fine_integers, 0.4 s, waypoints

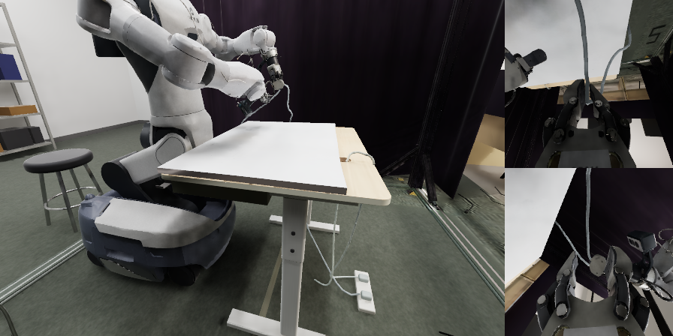R 317 290 153, -5 97 -24, -62 16 77, 50. L 377 360 188, 36 -9 -93, 23 97 -1, 6. Camera 614 -804 222, -30 88 -36, 95 31 -2
31688,28981,15332,-7702,20861,16536,5011,37711,36022,18787,3116,27465,-679,623

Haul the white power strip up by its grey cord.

31419,29294,15353,-8038,20947,16397,4974,38447,35939,19132,2975,27429,-617,0
